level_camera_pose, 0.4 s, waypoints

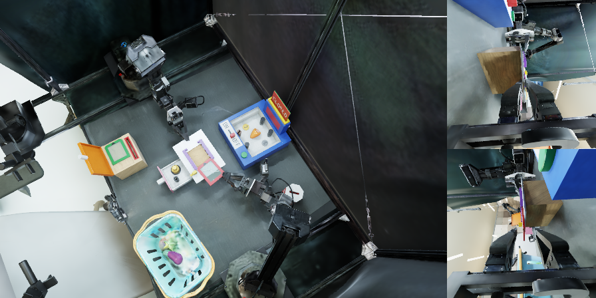R 9 1096 240, -87 0 50, -1 100 -2, 32. L -135 1099 383, 57 0 -82, 0 -100 0, 4. Camera 1193, 0 95 30, 100 0 0
R502774310413500550499600498032 L466775346557500418500400500004

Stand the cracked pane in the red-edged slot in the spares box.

R501774312413500550500600500032 L466775346557500418500400500000
